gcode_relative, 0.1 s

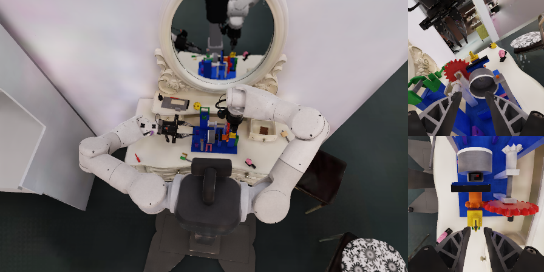R 407 -110 197, -1 -1 -100, 100 -2 -1, 21. L 405 102 153, 7 -96 -28, -86 8 -50, 34. Camera -199 12 1242, 47 2 -88, 6 -100 1

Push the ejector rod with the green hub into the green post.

T1 G91 G1 X0.0 Y0.0 Z0.0 A0.0 B0.0 C0.0 S21.8
T2 G91 G1 X-0.1 Y2.2 Z3.3 A0.0 B0.2 C0.2 S34.5
